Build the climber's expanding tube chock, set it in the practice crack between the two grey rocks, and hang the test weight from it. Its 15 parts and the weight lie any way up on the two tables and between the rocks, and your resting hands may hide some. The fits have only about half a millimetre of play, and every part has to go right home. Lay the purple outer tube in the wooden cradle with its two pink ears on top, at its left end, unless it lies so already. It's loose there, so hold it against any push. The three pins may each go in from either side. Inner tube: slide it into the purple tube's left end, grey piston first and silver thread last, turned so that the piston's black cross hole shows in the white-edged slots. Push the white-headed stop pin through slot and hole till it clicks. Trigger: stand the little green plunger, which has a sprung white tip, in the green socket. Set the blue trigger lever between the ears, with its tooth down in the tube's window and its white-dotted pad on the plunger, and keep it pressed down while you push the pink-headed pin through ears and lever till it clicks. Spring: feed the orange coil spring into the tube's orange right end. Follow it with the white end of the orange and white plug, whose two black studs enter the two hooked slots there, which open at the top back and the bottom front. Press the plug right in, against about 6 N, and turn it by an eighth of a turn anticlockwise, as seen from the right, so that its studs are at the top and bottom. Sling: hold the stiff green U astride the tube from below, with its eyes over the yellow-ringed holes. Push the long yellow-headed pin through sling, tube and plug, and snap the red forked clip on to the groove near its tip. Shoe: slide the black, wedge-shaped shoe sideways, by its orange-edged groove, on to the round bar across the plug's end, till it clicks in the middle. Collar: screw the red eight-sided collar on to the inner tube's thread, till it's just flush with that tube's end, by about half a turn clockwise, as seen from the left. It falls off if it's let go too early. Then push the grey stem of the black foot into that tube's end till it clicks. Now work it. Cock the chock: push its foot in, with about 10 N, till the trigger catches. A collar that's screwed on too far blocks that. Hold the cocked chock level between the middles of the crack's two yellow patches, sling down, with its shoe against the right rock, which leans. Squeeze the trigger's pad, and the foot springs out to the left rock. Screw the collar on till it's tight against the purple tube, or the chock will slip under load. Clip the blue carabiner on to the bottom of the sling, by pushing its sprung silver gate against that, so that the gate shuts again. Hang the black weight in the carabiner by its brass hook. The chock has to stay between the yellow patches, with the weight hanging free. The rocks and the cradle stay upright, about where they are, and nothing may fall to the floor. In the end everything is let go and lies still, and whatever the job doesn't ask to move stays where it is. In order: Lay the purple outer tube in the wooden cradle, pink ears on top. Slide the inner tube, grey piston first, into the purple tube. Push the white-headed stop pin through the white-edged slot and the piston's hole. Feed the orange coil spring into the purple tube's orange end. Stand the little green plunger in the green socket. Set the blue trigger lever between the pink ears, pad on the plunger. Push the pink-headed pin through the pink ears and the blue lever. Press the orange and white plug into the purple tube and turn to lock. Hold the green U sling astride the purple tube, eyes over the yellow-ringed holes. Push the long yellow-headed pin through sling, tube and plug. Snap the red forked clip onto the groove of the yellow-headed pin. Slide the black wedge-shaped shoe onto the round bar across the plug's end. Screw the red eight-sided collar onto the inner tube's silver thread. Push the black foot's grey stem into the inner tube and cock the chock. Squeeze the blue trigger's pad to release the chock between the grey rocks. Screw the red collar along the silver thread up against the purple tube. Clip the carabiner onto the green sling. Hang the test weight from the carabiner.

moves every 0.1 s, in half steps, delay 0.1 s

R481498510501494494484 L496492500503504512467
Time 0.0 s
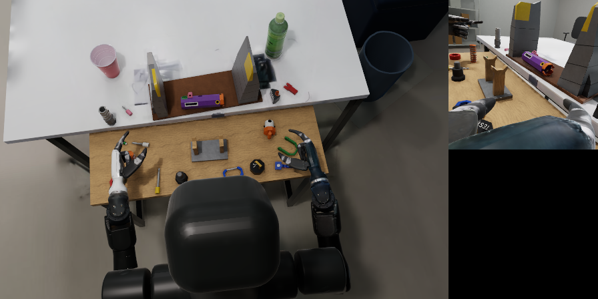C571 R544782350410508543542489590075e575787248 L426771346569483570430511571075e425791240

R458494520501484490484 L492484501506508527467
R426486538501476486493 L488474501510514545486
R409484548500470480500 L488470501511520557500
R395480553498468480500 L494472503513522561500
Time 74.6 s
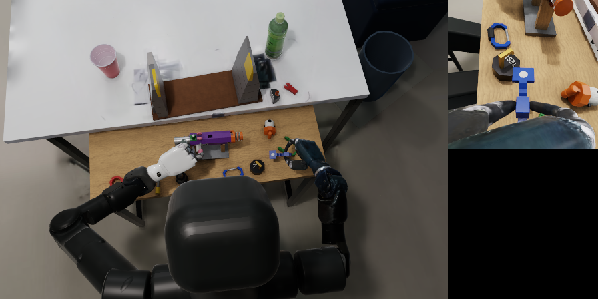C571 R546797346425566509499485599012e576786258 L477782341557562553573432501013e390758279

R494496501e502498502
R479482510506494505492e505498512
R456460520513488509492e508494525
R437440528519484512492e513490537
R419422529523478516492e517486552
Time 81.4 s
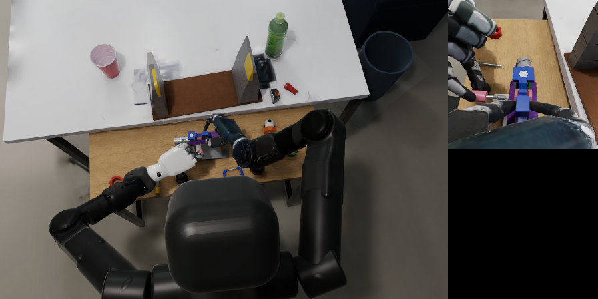C571 R479779357418557496492496600012e557713334 L477782341557562553573432501013e390758279

R502512498
R504510498
R504508498
R504506498
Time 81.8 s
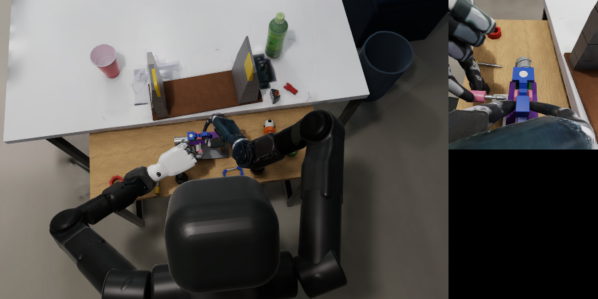C571 R478779357417556496492496600012e556714334 L477782341557562553573432501013e390758279

R502506498
R502506498
R502506500
R502504498
R502504500
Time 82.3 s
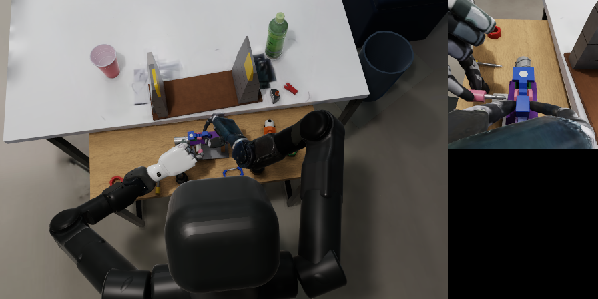C571 R478780357417556496492495600012e556714334 L477782341557562553573432501013e390758279

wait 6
R508502501
R512500503
R514500503
R510500501
R504496502
R502496502
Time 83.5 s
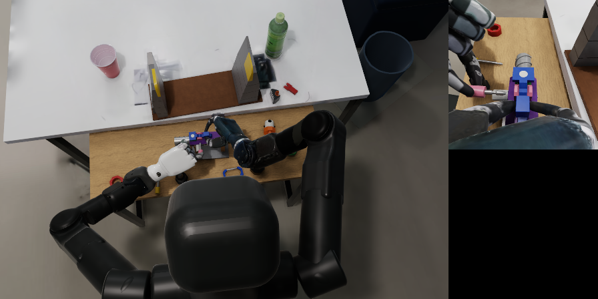C571 R479780357418557495491496600012e557714334 L477782341557562553573432501013e390758279

R502496502
R502496502
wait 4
R496498500 L499498506504498500490
R494498499 L499494510506498501490
R496500500 L497494512506498501490
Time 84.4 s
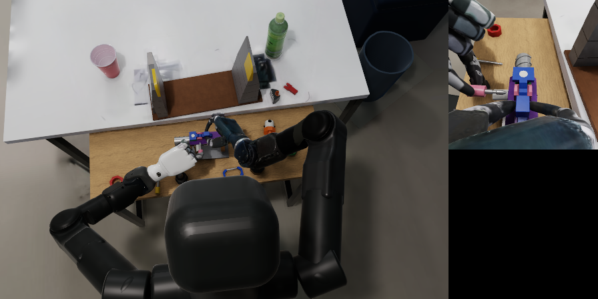C571 R480780357418556495492496600012e558714334 L477781341557562554573432501013e390758279

R496500500 L497496512506498501490
L499498508e507512495
Le507512493
hold
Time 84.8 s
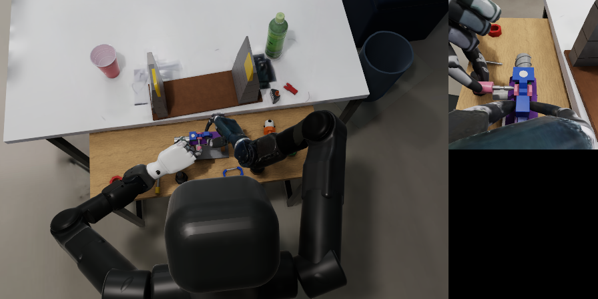C571 R480780357418556495492496600012e558714334 L476780343556560557574433499013e390759279

L500504498
hold
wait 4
R496498500 L502502498500502500490
R492496497 L504504498498504502490
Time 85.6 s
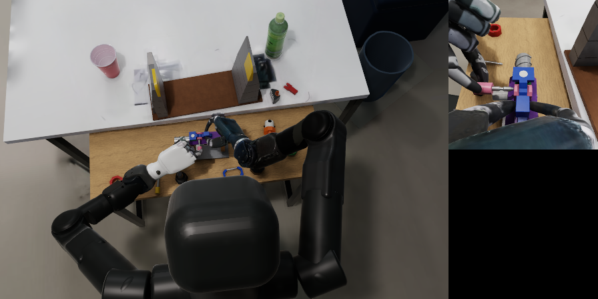C571 R480780357418557495492496600012e557714334 L476780343556560557574432500013e390760279

R494496497 L502502500
R496498498 L501500506
R496498498 L501498508
R496498498 L501498508
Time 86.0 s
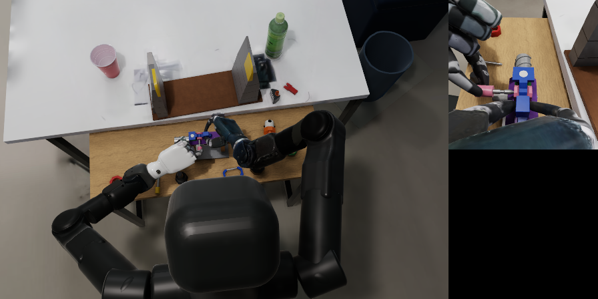C571 R479780357418557496492496600012e557714334 L476781343556561556574433499013e391760279

R498498498 L501498510e506508501
L499498512e508508501
L499498512
L501500510
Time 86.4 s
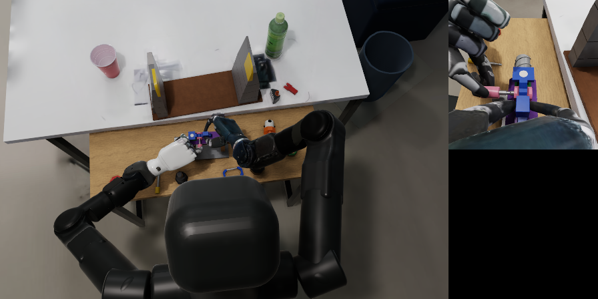C571 R479780357418557496492496600012e557714334 L476781345556561556574433499013e392760280

L501498510
L499500512
L501500508
L501500506
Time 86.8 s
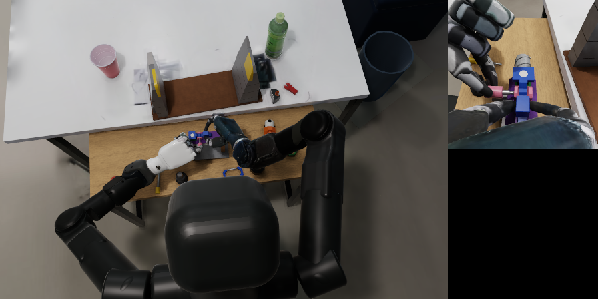C571 R479780357418557496492496600012e557714334 L476781346557561556574433498013e392760280

hold
hold
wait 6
L499498508
L499500514
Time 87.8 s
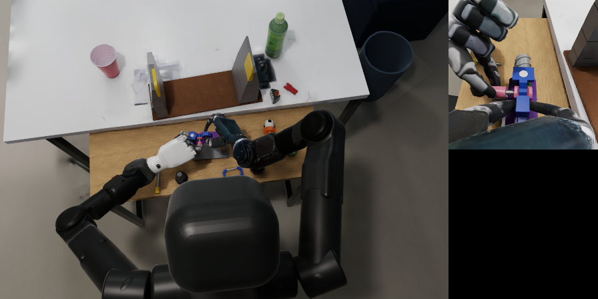C571 R479780357418557496492496600012e557714334 L476781348556561556574433499013e393760281

L499500514
R500500496 L499500512
R503502492 L499502514
R503504488 L499502514
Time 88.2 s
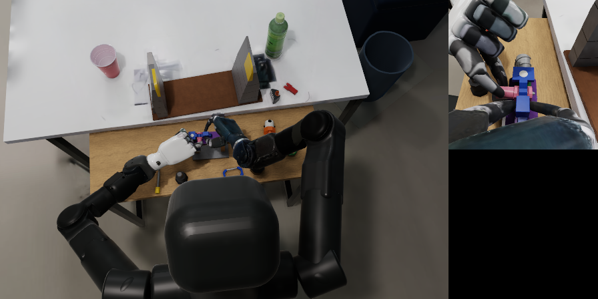C571 R479780357418557496492496600012e557714334 L476781350557561555574433499013e394760283

R501504490 L499500512
R497502490 L495502510
R494500495 L494502501500496500490
R494498499 L492502495502494500490
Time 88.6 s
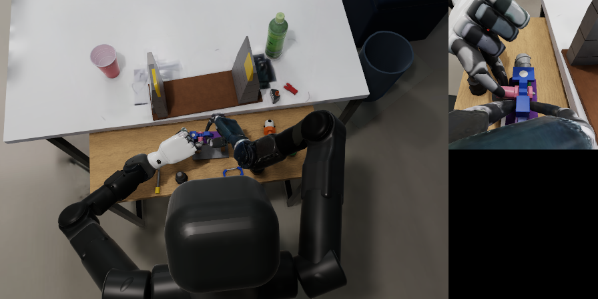C571 R480780357418557498493495600012e557714334 L477781350558561554574432497013e394760284

R494500501 L490502495502494500490
R496500500 L492502497
L494500499
L496500500
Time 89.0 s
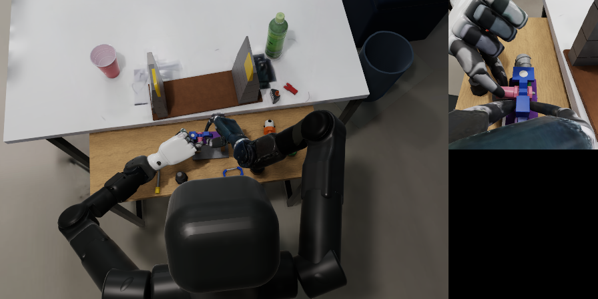C571 R480780357418557496492496600012e557714334 L476781350557560556573432499013e394761282

L496500500
L496500500
L496500500
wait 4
R500500500500500502518 L498500502500500500516
R500500500500500502518 L498500502500500500516
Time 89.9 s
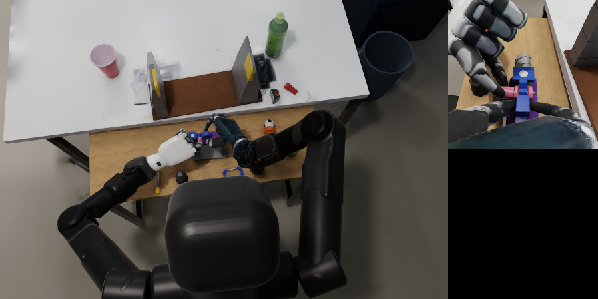C571 R479780357418557496492496600012e557714334 L476781350556560556574432499013e394760282

R500500500500500500509 L500500500500500500508
hold
hold
hold
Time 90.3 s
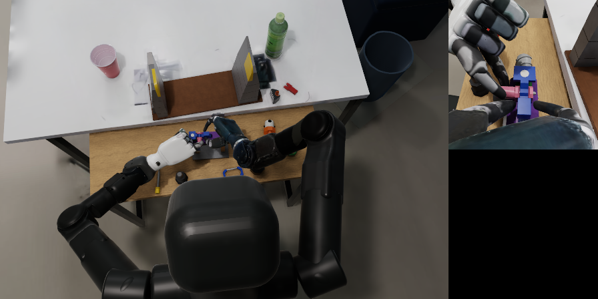C571 R479780357418557495492496600020e557714334 L476781350556560557574432499019e394760282

R504500504
R507500507
R505498507
R501498506
R502498504
hold
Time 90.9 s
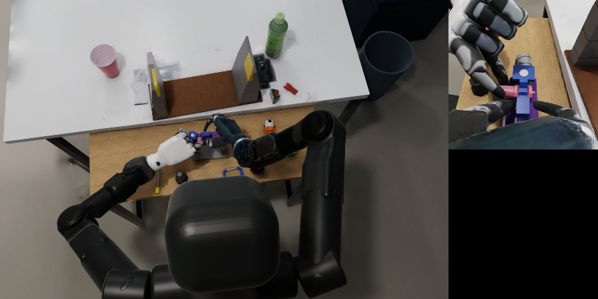C571 R479780357418557495492496600020e557714334 L476781350556560557574432499019e394760282

hold
hold
R500498502502500500536 L497476490500502502537
R500500500502500500536 L494452479500504504537
R514478497500500500518 L512426455503512508519
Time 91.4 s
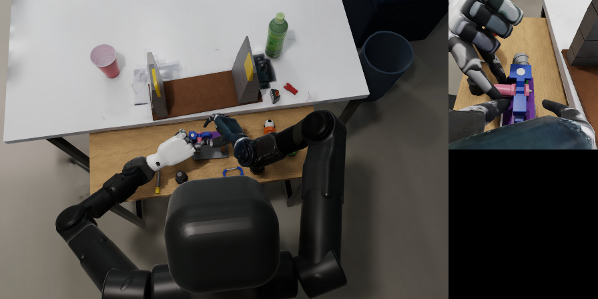C571 R480780359418557497493495600043e558713334 L475780349555562556575434500043e392759282

R528454497498500500506 L536410439505518511505
R559446511512488497500 L547416426498522502500
R582446527528476497500 L547424422489522493500
R602464531533476491500 L547434422481522486500
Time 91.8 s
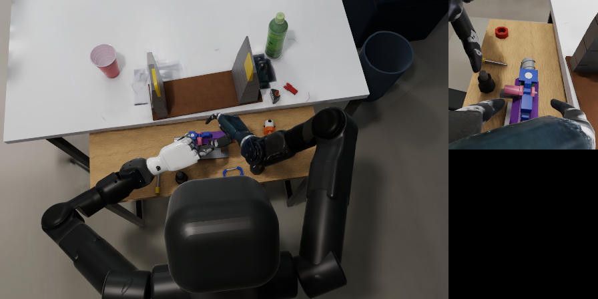C571 R485773357418557491482490598053e564707332 L481765336559564548576435493052e387752282

R608474530533478485500 L545440422478522482500
R602482523536478481500 L539444423476522478500
R599484521538480481500 L535446425472522477500
R593496518536480477500 L531446428470522475500
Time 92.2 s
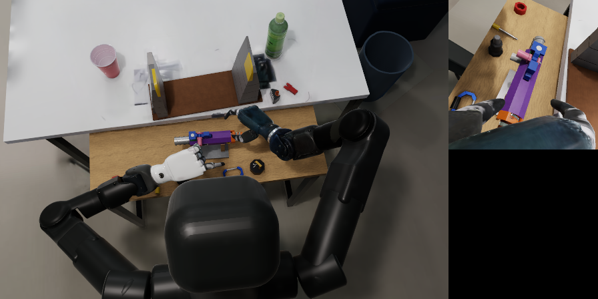C571 R502769358427568489460471587053e578700328 L489753321574562527565424495052e386750283

R589504516537478473500 L527444428470522473500
R583512518537476471500 L520440434468522473500
R577516517537478469500e542500476 L516440435468522473500
R567526516535476467500e536510481 L511436443468522471500
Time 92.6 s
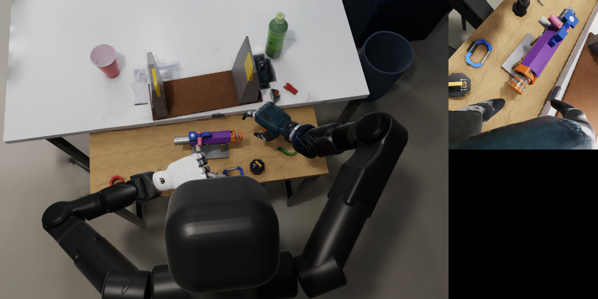C571 R517771360444582496437460567053e585697324 L494742309586551502551414505052e388752283

R565538514533476467500 L507436444467522469500
R561550514531476465500 L500434454465522469500
R553552515531474465500 L496434457465522469500
R540554520531472467500e504532500 L491432467465520469500
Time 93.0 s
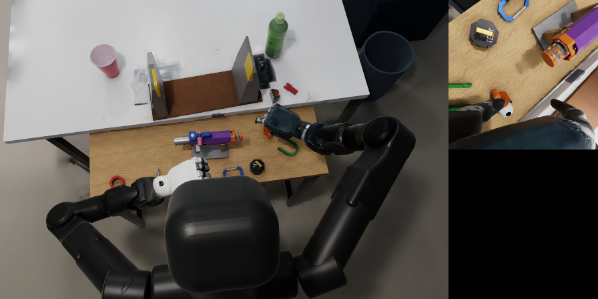C571 R530779362465593508417465543053e589698322 L494729299593529478533408522052e389754283

R530558519529470464500e504540502 L487432471463520467500
R528568523527474466500 L482434480463520467500
R522572522527474466500 L477436486461520466500
R500574522527470468500 L472440497461518466500
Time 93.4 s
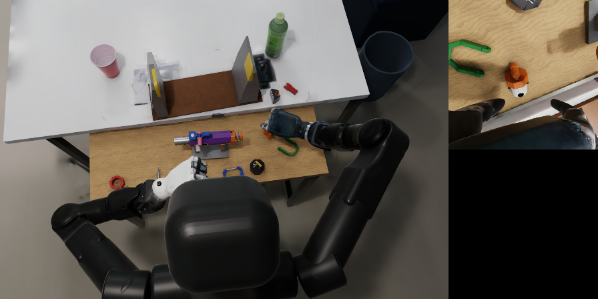C571 R537790366486596524403482518053e587704323 L491716295592498461517412544052e391757283

R484574523527470470500e464562519 L470442503461518466500
R484568519518482482500e481568506 L467448515459516466500
R493564511507496495500 L464452521459516464500e521530488
R502544500 L463460529457514466500e524534484
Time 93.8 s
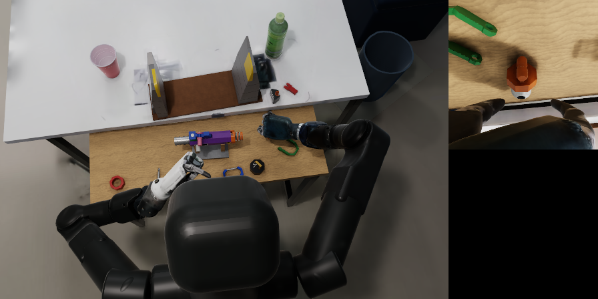C571 R536802372498592538400498501053e582713326 L485705298583465456504426568052e394760282

R499522494 L463466535455512466500
R494506495e519518488 L462476541455512468500
R494500499e523516486 L464484547457512468500
R504504498 L465494551457510468500e528536482
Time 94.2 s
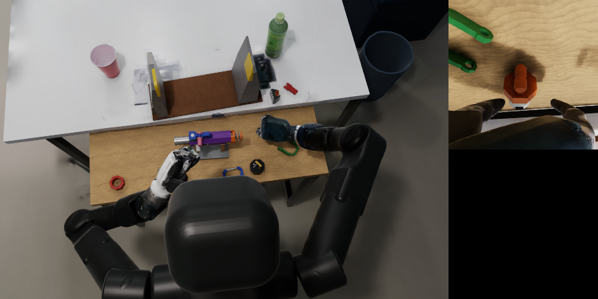C571 R534805372498592539400498499053e582718326 L478700306567434466497452588052e398766280

R512506497 L469502555455510470500e532540479
L471514558452510472500
R498496502 L473520558454508474500
L479528558454508476500e532534479
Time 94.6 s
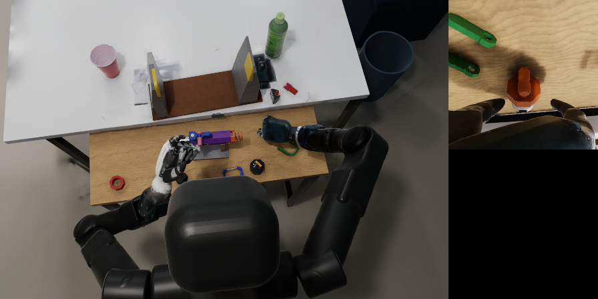C571 R536806371499592538400498501053e584719325 L472702318550414488498485599052e403771277

Re515510491 L483534559454508476500e538536479
Re515510491 L487546557454508476500
R504504498 L491552555454508478500
R504504498 L495560552453506482500
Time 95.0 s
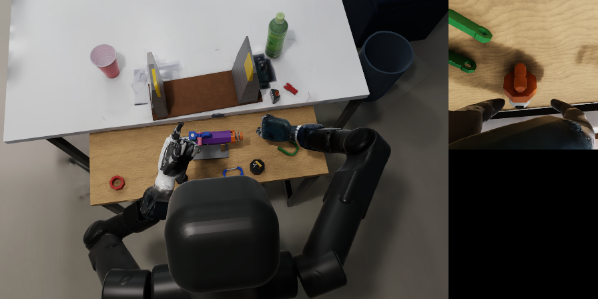C571 R535805372498592539400497501053e585720324 L469710330535408515505518598052e408777274

L500562548453506484500e534526483
L506568543453508484500e538528479
L509574539453508484500
L515580535453508488500
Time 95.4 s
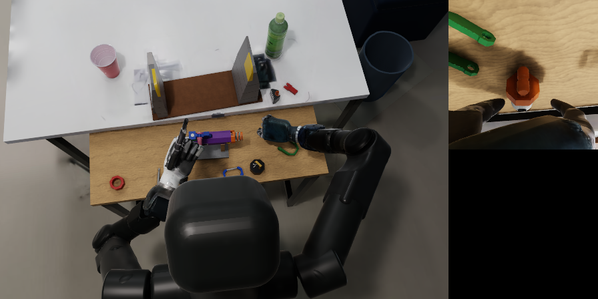C571 R536806371498592538400498500053e585721324 L470723339527414543515548586052e413780272

Re511508493 L519580530455508490500
Re513510491 L522580524457508492500e531518489
R504502498 L524584518456508494500e531518489
R504504496 L527586512454508494500
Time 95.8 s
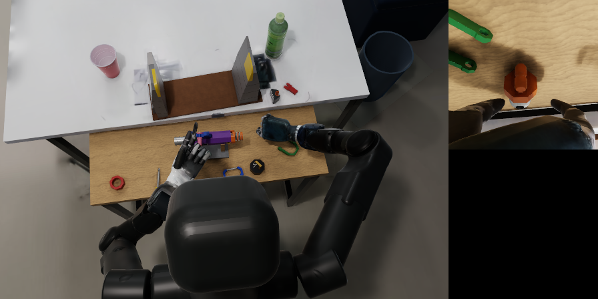C571 R535805372498592539400497500053e586721323 L474737343526428564522569569052e417782270

L529586509456510496500
L534584505460510500500
L534588501459510504500
L537588495459512506500
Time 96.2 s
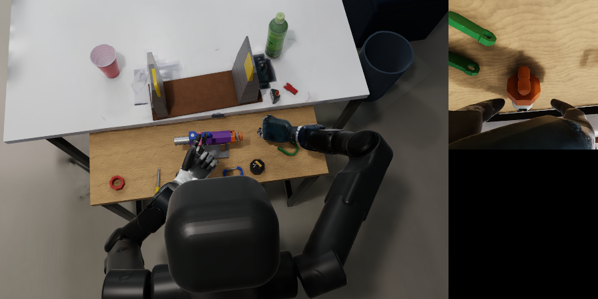C571 R536806372498592539400498501053e587722323 L480757345530453583527588539052e420784270

L533588493461510509500
L526590498464510517500
L522594500468510525500
L500584520479508536500
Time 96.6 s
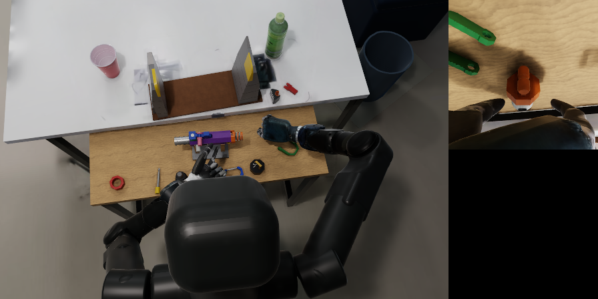C571 R536806372498592539400498501053e587722323 L487776343539481590523597511052e419781275

Re509508493 L491576535488506541500
Re509508493 L488546549497502532500
L493524552500500522500
R502502498 L497506532501500510500
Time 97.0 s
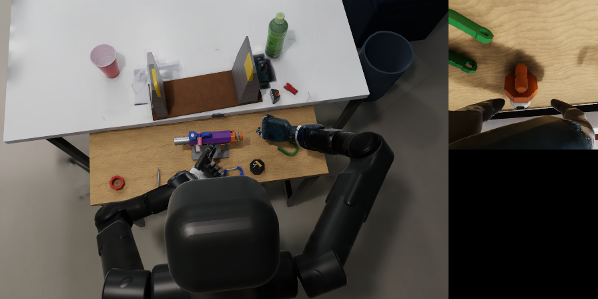C571 R536805372498592539400498500053e588723322 L486789349544498590501600502053e415772287

L501500510
hold
hold
hold
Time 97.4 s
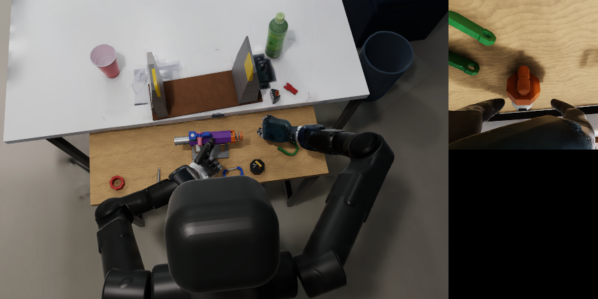C571 R536806372498592539400498501053e588723322 L485789352543498590498600503053e415770289

hold
hold
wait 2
R498510500 L507500507
R496518500498498500500 L511498513
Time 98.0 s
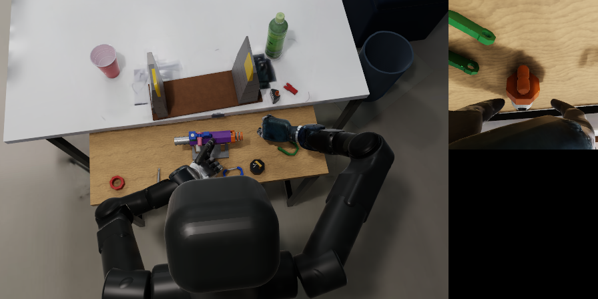C571 R536806372499592539400498501053e588723322 L486789352544499590498600502053e416770290

R494522499 L513498515
R490516497 L507496513502500500500
R492514497 L505498511
R494516499 L505498512
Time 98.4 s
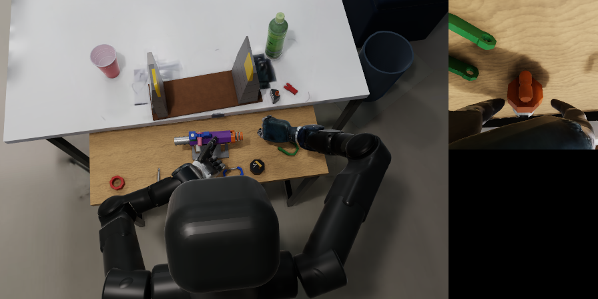C571 R536809372499592538400499501053e587725322 L487790354544499590497600502053e418770291

R496518500 L507498515
R494518499 L507496515
R494510497 L505496511
R494504497 L501496506
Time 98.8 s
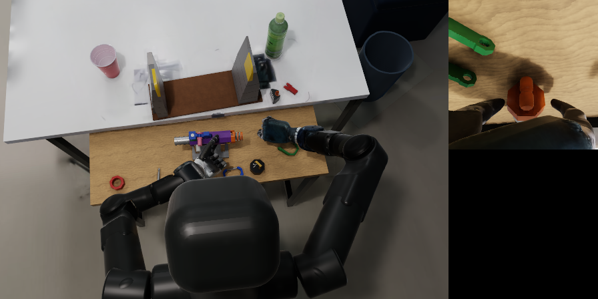C571 R537812372499592538400499501053e586727322 L489790355544500590497600502053e419770292

R494500499 L500498504
R494500499 L498498504
R494500499
R494500499
R496500500
hold
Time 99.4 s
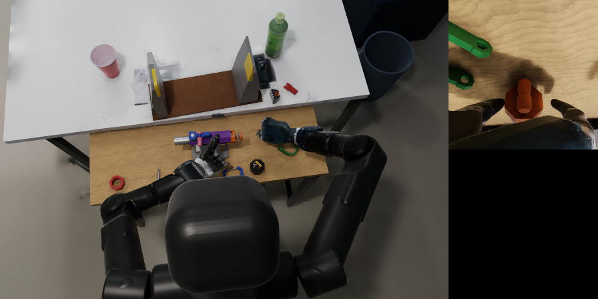C571 R536812372499593538400499500053e586728322 L489790356545499589497600502053e419770292

R500500500500500502460 L500498502502500500460
R500500500500500502460 L500498500502500500460
R500500500500500500464 L500500500500500500463
R500500500500500500464 L500500500500500500463
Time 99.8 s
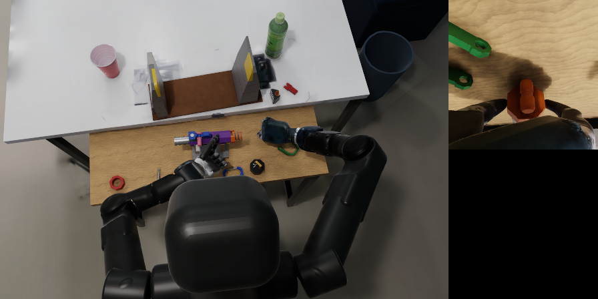C571 R536812372498592538400498500040e586728322 L489790356545499589497600502040e419770292

R500500500500500500464 L500500500500500500463
hold
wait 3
R502474500498504504490
R504450500495508506490
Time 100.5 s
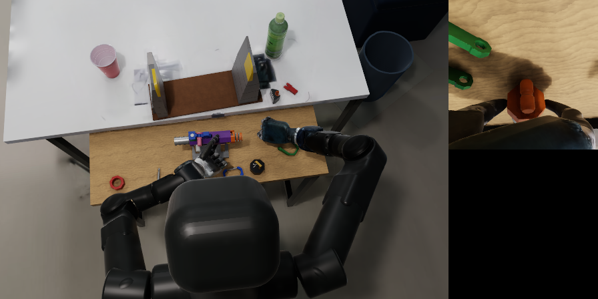C571 R536812372498593537400497500040e586728322 L489790356545499589497600502040e419770292

R500452502486524521490
R495464506479538536490
R494482497474542540490
R497498488472542540490
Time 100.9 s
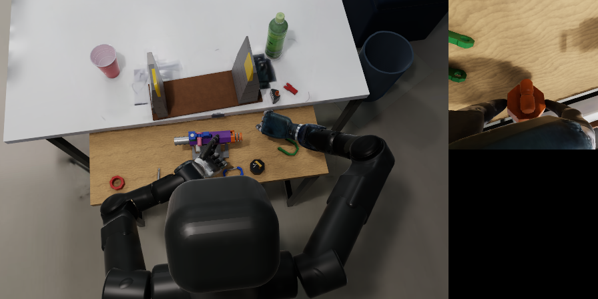C571 R533803373487595528404480520040e590726320 L489790356545499589497600502040e419770292

R499498492472542542490
R501496494472542542490
R502496496472544540490
R502496498472544540490
